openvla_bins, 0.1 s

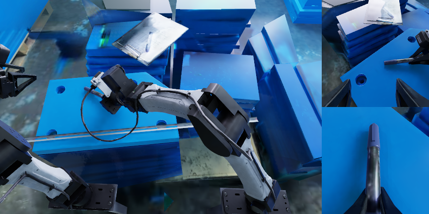R -205 -31 765, -64 1 77, 51 -75 43, 13. L -400 -98 603, 49 -33 81, 83 47 -31, 55. Camera 888, -2 -50 -87

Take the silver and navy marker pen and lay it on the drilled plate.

128 128 128 128 128 128 0 128 128 128 128 128 128 142
